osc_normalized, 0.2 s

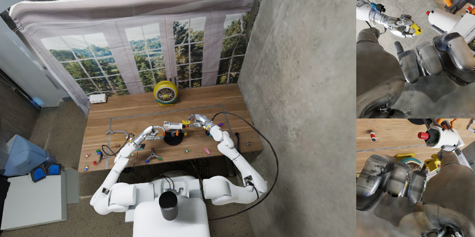R 522 -149 257, 12 68 -72, -98 19 1, 23, tips -36 -149 237, -35 -181 238, -11 -149 138, 8 -150 135, 27 -154 126. L 427 33 289, -27 -96 -8, 96 -27 7, 34, tips -54 145 233, -53 187 233, -27 152 133, -6 155 129, 17 164 122. Camera -182 -35 1406, 55 -3 -84, -7 -100 -1

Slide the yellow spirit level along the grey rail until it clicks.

[0.022, -0.020, -0.088, -0.058, 0.009, -0.025, 1.00, 0.000, 0.000, 0.000, 0.000, 0.000, 0.000, 0.000, 0.000, 0.000, 0.000, 0.000, 0.000, 0.000, 0.000, 0.000, 0.000, 0.000, 0.000, 0.000, 0.000, 0.000, 0.22, 0.000, 0.000, 0.000, 0.000, 0.000, 0.000, 0.000, 0.000, 0.000, 0.000, 0.000, 0.000, 0.000, 0.000, 0.000]
